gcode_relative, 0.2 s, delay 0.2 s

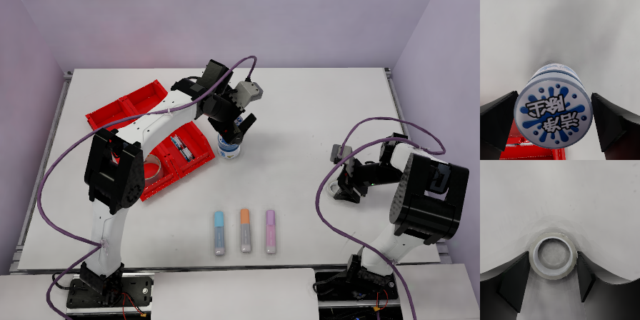R 268 -303 21, 22 69 -69, 95 -31 -1, 50. L 417 -4 110, 29 -50 -82, -86 -51 1, 85. Camera -180 -4 953, 50 -2 -86, -3 -100 1

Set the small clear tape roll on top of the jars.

T1 G91 G1 X0.7 Y-0.3 Z2.5 A0.0 B0.0 C0.0 S6.5
T2 G91 G1 X0.7 Y0.2 Z2.5 A0.0 B0.0 C0.0 S85.8
